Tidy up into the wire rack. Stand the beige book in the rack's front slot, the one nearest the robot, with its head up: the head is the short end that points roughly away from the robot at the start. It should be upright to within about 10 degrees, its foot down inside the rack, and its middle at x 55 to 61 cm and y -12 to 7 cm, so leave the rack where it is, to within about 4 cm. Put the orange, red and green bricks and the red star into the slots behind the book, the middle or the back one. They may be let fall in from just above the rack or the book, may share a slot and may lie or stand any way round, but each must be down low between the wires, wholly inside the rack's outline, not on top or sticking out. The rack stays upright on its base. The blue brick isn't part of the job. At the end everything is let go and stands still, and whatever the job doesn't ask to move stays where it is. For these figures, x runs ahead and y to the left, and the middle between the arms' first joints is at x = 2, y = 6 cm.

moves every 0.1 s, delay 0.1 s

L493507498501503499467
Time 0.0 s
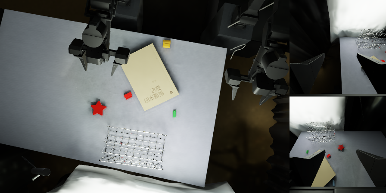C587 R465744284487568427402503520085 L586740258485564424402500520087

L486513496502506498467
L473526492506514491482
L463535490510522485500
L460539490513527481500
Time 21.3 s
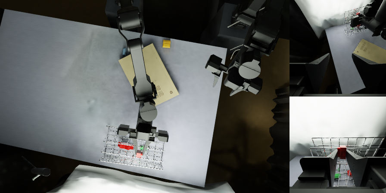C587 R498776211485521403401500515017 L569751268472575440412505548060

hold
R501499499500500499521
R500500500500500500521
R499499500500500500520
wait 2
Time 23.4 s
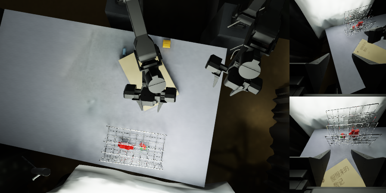C587 R509777255502568427401514510056 L569751268472575440412505548060

R517514565533503495500
R517515565533503496500
R517515565531503498500
R518516567529502500500
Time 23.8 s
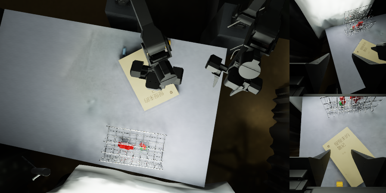C587 R516781281505593464403513520056 L569751268472575440412505548060

R518517568526500503500
R518517568523498504500
R516518561515493504500
R515518554508489502500
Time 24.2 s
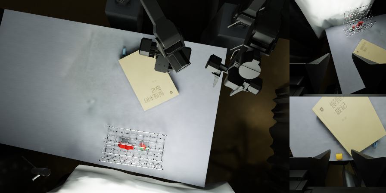C587 R523787308501600496403502522056 L569751268472575440412505548060

R510517536503490501500
R506515520501494500500
R502509507
R500503502
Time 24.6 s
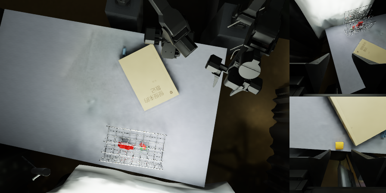C587 R527793321500600501401500511056 L569751268472575440412505548060

hold
hold
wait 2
R501507501
R501513501
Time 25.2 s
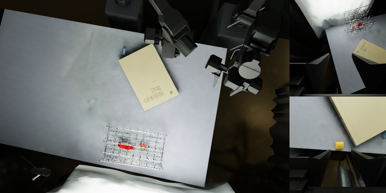C587 R527794321500600501401500511056 L569751268472575440412505548060

R501524501
R501530501
R500528500
R500522500
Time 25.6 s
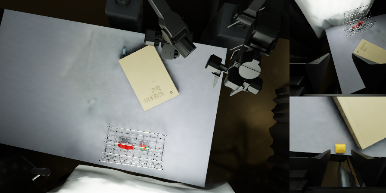C587 R527803321500600501401500511056 L569751268472575440412505548060

R500515500
R500511500
R500505500500500500460
R499502501500500500460
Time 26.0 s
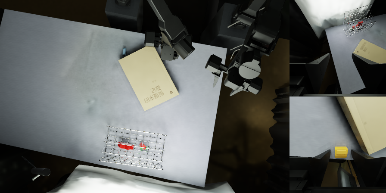C587 R527808321500600501401500511049 L569751268472575440412505548060

R499500501500500500460
R500501500500500500473
R500501500500500500474
R500500500500500500474
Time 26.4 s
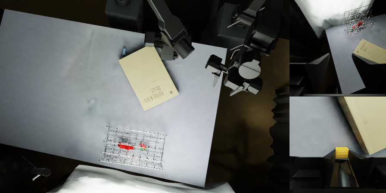C587 R527808321500600501401500511027 L569751268472575440412505548060

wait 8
R498491497500501500490
R497481494499502500490
R493470474492504497490
R488465457486505494490
R485466443478503493490
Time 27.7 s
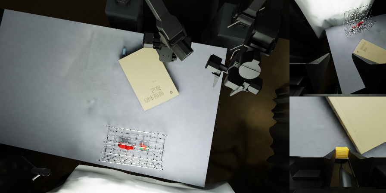C587 R525800315503600495401504515027 L569751268472575440412505548060

R483471440475502494490
R482474438471500496490
R482475438470500498490
R482477440468499501490
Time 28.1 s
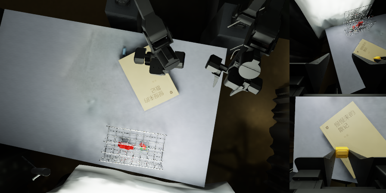C587 R519790291510591461402516513027 L569751268472575440412505548060

R482478440467499502490
R481479440467500505490
R481480441468502506490
R481480442469504507490
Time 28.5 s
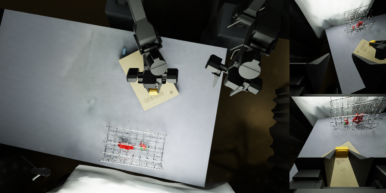C587 R512782266508565425401516504027 L569751268472575440412505548060

R481480442469504508490
R480482441472506509490
R480481440473507509490
R480482439477508507490
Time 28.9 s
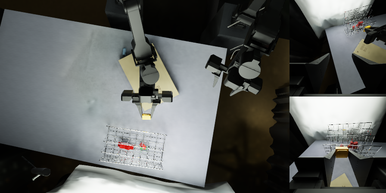C587 R504776242498531405400507504027 L569751268472575440412505548060

R480484439480508507490
R481490444488507504490
R484494449494506502490
R489501465498504500490
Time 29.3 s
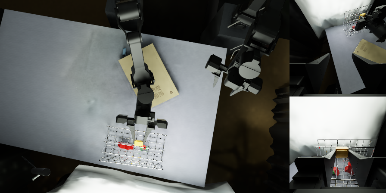C587 R497772218487508401401501513027 L569751268472575440412505548060

R495508479
R498507492
R500501497
hold
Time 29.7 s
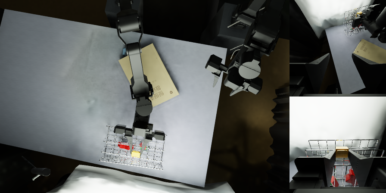C587 R495775211484508402401501516027 L569751268472575440412505548060

hold
hold
R500498500
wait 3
R500500500500500500521 L492507504501503499460
R500500500500500500521 L485514509501506499460
R500500500500500501520 L471529518505513497460
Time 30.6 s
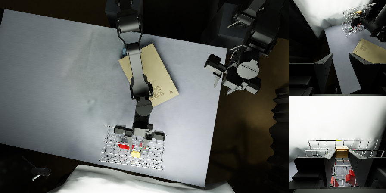C587 R495775211484507402401501516037 L568752269471576442414505550034

L461540524509518494477
R501497509503499499500 L456547528512521492500
R502496518506498497500 L455548529513522491500
R503497531517496490500 L455549529513522490500
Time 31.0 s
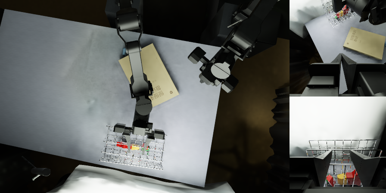C587 R495774213485510402401501515047 L553768279466585460429504570000

R500501540528495484500 L456550529512521489500
R499508542535497480513 L461547524509517492500
R496512539536500479513 L466545521506514495500
R496513536537505478507 L480535513503508498500
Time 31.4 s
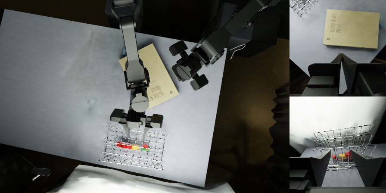C587 R494775228495549413403518516058 L536788290469593482451500587000

R495514534537509478500 L490525506501504499500
R496514533536512479500 L498512501
R496516532536514480500 L499503501
R495516532536517481500
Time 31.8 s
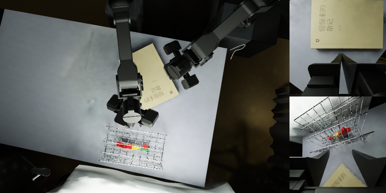C587 R492780242505585448415531543060 L532796292470594486455499590000

R495515532536519483500
R495517534536521484500
R495518535535522486500
R495523535528520489500
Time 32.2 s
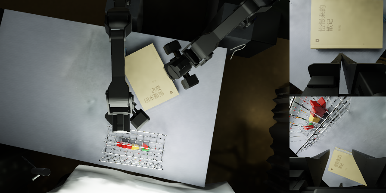C587 R490786255517598492438517577060 L532796292470594486456499590000

R494526533522517492500
R496524521512510496500
R498519511505504499500
R500510504
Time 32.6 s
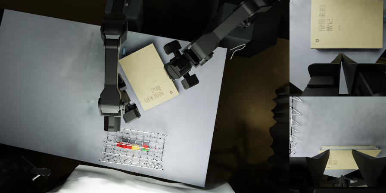C587 R488795267526596513456499590060 L532796292470594486456499590000

R500503500
hold
hold
hold
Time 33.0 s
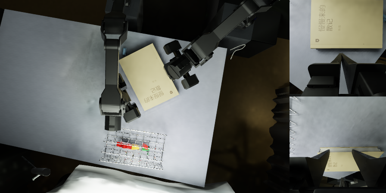C587 R488797266526596513456500590060 L532796292470594486456499590000

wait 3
R501507501 L499508500
R503514501 L499515499
R503522501 L498522499
R503525501 L498525499
R502520501 L498520499
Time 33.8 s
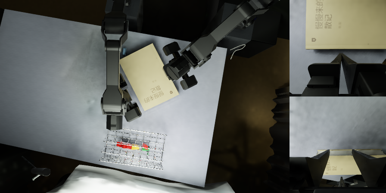C587 R489803267526596513456499590060 L532802292469594486456499590000

R501512500 L499513499
R502505501500499499500 L497505499
R504502502 L496502498
R508500504 L493498496499500501500
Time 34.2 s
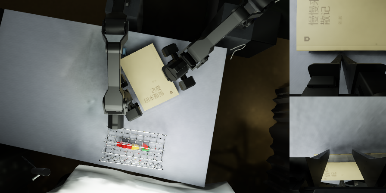C587 R490807268526596514456499590060 L531807292469594486456499590000

R510499505 L491495494
R511500505501499498500 L491495495498500502500
R511500506502499497500 L490493495498500504500
R512500506503498497500 L490492494497501504500
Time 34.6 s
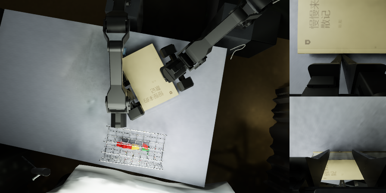C587 R492807269526596513456500590060 L529807291470594486456500590000

R513501508503498497500 L488491494497501505500
R513501506502498497500 L489491494497501504500
R511501506502498497500 L491492495498500504500
R511500506503499497500 L491492495498500504500
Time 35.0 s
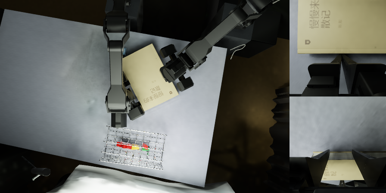C587 R491807268525596513455500589060 L529807291470594486456499590000

R511500506503499497500 L492492494498500503500
R510501506503498497500 L491493495497501503500
R510502505502498497500 L491492494497501504500
R511501506502499497500 L491492495497501504500
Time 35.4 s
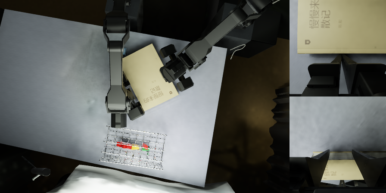C587 R491807268525596513455500589060 L529807291470594486455499590000

R511501506502499498500 L491491495497500504500
R511501506502498498500 L491493495498500503500
R511501506503498497500 L491492494498500504500
R511501506503498497500 L491492495498501504500
